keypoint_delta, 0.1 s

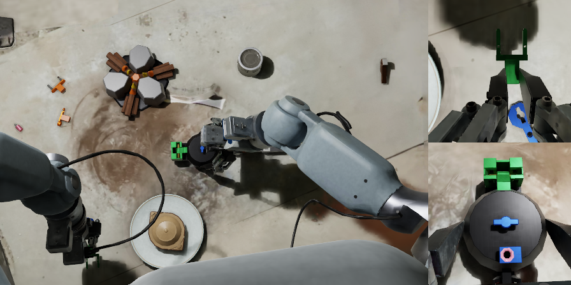R -30 1172 227, -58 82 -2, -4 -1 100, 82. L -280 1152 -6, 4 93 -36, -99 0 -10, 13. Camera 1204, 0 98 20, 100 0 0

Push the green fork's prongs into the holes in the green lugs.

R500500500498500541502500459 L503476512521499500494499501
